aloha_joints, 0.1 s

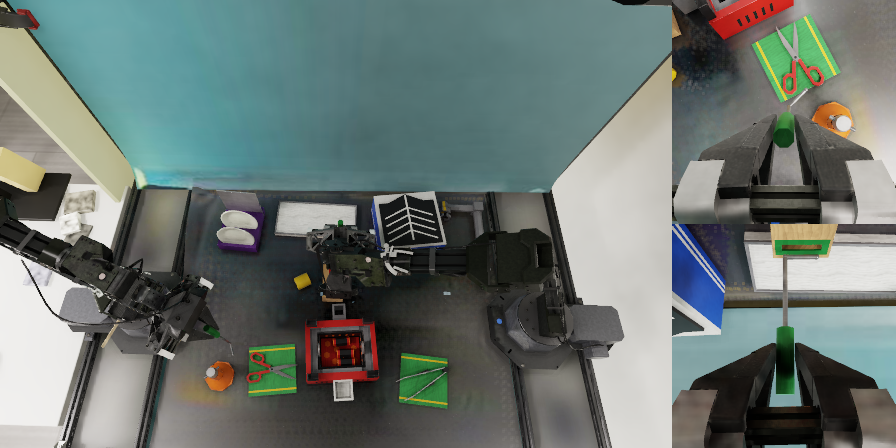R joints -6 28 -8 -44 72 -81, 190 7 142, 67 -2 -75, 1 100 -2, 12. L joints -21 -51 53 1 53 -1, -76 257 214, -19 -54 -82, -94 34 0, 12. Camera -232 8 1034, 44 1 -90, 4 -100 1
[-0.368, -0.893, 0.925, 0.016, 0.921, -0.018, 0.20, -0.105, 0.488, -0.145, -0.774, 1.264, -1.414, 0.20]

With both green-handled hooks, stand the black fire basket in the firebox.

[-0.368, -0.893, 0.925, 0.016, 0.921, -0.018, 0.00, -0.111, 0.494, -0.134, -0.778, 1.249, -1.405, 0.00]
